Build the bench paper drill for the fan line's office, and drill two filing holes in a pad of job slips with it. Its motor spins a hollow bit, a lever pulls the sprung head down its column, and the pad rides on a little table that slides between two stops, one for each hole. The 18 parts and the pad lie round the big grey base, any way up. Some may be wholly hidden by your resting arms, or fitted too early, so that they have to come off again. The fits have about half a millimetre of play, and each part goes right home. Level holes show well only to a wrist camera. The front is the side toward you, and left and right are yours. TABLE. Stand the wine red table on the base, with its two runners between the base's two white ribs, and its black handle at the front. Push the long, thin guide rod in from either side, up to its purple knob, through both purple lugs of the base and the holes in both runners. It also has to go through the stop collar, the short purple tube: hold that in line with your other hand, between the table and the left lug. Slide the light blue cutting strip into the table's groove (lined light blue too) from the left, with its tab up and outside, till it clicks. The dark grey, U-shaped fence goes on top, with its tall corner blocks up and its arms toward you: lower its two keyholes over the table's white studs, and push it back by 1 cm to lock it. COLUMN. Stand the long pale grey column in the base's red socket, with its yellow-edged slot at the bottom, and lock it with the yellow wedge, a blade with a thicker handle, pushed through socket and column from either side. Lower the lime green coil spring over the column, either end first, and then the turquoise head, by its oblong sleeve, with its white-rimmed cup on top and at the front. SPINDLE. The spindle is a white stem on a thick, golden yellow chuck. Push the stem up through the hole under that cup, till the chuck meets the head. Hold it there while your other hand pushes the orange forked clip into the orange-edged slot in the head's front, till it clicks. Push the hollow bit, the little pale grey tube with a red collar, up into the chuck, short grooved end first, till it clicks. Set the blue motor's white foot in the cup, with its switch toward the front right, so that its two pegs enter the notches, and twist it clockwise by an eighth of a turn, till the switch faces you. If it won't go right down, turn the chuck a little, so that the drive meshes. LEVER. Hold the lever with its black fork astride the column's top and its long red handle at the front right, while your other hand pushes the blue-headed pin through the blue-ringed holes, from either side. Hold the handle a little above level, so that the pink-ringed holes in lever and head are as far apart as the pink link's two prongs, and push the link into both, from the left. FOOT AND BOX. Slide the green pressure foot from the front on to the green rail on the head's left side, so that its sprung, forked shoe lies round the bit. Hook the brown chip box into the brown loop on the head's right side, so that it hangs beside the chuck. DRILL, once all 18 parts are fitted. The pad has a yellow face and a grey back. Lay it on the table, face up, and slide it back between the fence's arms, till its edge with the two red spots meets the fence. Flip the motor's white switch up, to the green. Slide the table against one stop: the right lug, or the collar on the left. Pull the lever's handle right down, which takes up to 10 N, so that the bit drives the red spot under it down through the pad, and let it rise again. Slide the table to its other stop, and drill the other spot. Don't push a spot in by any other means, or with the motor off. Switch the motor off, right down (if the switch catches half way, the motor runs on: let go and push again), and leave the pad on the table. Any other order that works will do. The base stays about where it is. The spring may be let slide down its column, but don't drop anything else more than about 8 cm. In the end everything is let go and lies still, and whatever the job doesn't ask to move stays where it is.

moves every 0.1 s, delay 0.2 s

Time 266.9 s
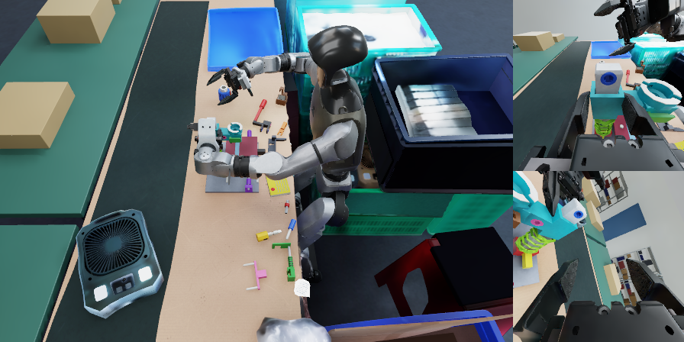C553 R463676461425517437458413526069e539677508 L463688438500525597600501499042e509672387

hold
hold
hold
L500500500499500500514
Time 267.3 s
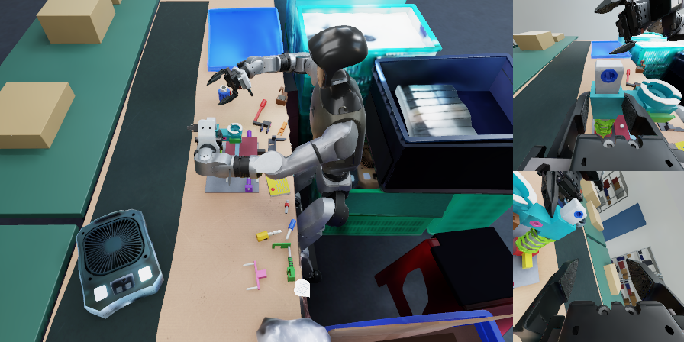C553 R463676461425517437458413526069e539677508 L463689438501525597600501499042e508672388

L500500500499500500511
L501498500499500500509
L501499498
L501500495
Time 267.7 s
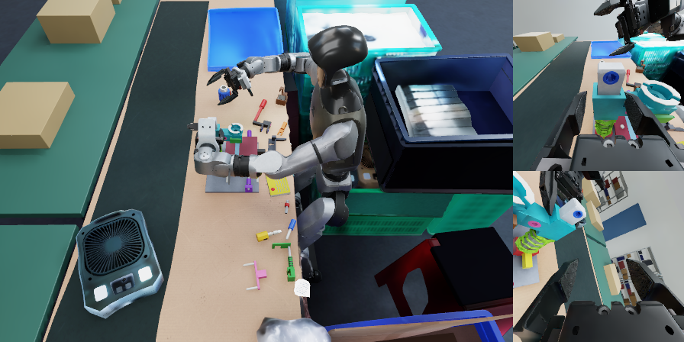C553 R463676461425517437458413526069e539677508 L463688439500526597600502499052e508672388

L501501494
L500501492
L500500491
L500500492
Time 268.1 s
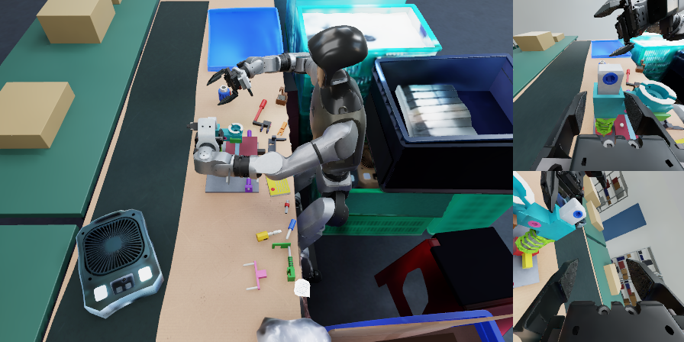C553 R463676461425517437458413526069e539677508 L463687437500527596600502499052e509671386

L500499493
L500499495
L500499494
L500499494
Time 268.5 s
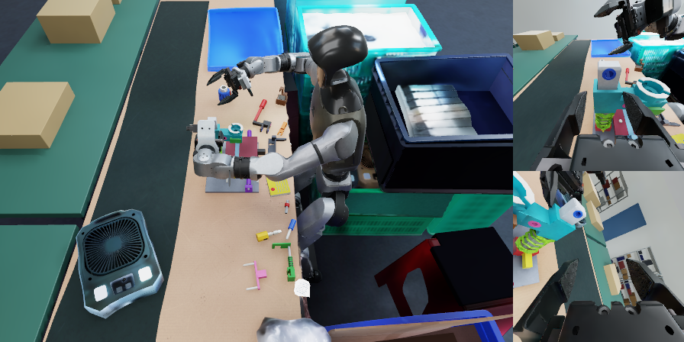C553 R463676461425517437458413526069e539677508 L463687435501527596600502499052e509671385

L500499493
L501499494
L500499494
L499499493
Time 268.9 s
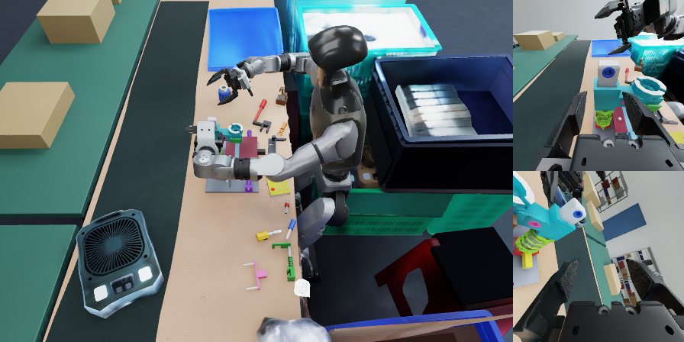C553 R463676461425517437458413526069e539677508 L463686433501527596600502499052e509671385

L500500494
L499499493
L500499495
L500500496
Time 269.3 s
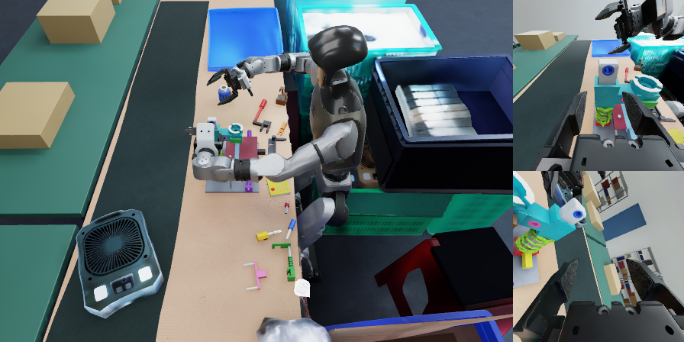C553 R463676461425517437458413526069e539677508 L463686431501527596600502499052e509670384

hold
hold
hold
hold
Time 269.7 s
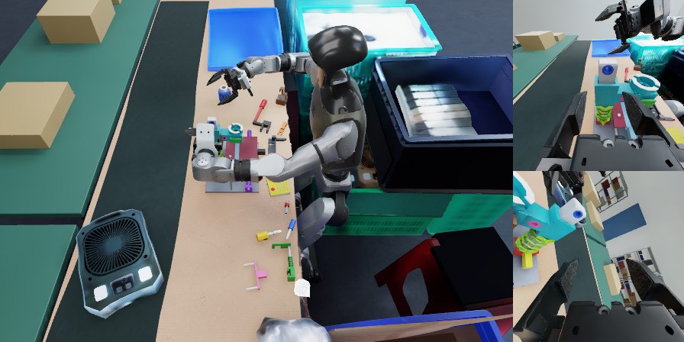C553 R463676461425517437458413526069e539677508 L463685430500527596600502499052e509670384

hold
hold
hold
hold
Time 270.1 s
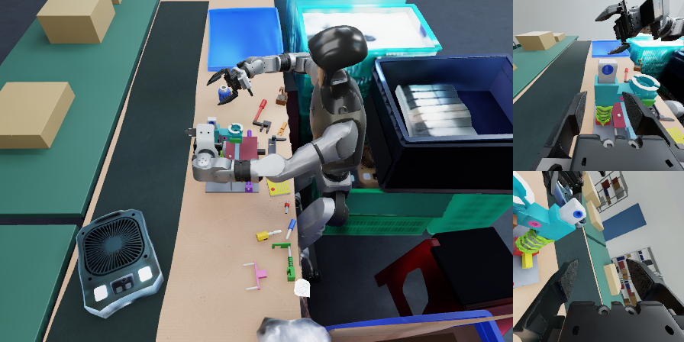C553 R463676461425517437458413526069e540677509 L463686430500526596600501499052e509670383

hold
R506499498503497501500 L500495500
R512500497506495503500 L500489500501499500500
R516500495508493504500 L501484500
R512499496507494504500 L501486501
R512499494507494504500 L501488502501499500509
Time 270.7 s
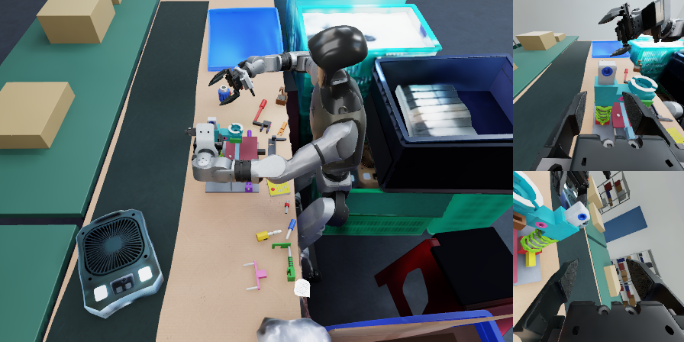C553 R466676460427519434459411520069e541676509 L463683429500526597600501500052e510670382

R513501493508493504500 L501487501502497501509
R515503492510492505500 L502485501503497501505
R512502494508493504500 L502489502503498500500
R512504494508493504500 L502498503503498501510
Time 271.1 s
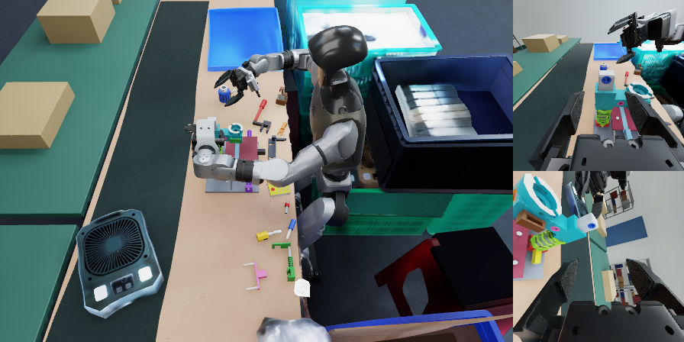C553 R470676458432521430463408509069e542674510 L463679429497525597600501503060e511669378

R513505493509493504500 L501507502503496501510
R515506492510492504500 L502510502504496501505
R512505494508494503500 L501505502504497502500
R512506495508494503500 L500500501503498503500
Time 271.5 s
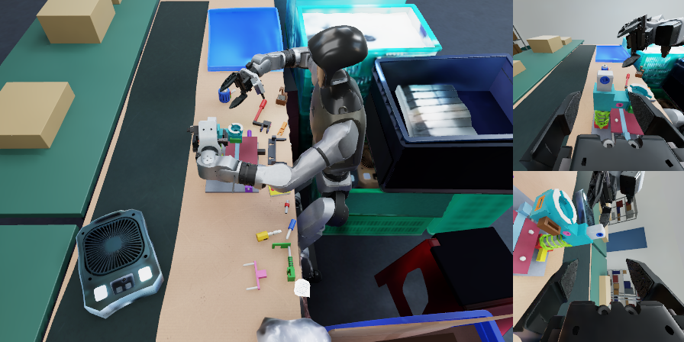C553 R474678456437525427467406496069e544673511 L464682430493522597600500507069e513671376

R513507495509493503500 L499497500
R515508494510492503500 L499497500
R512507494508493502500 L499497500
R512509495508493502494 L499498500
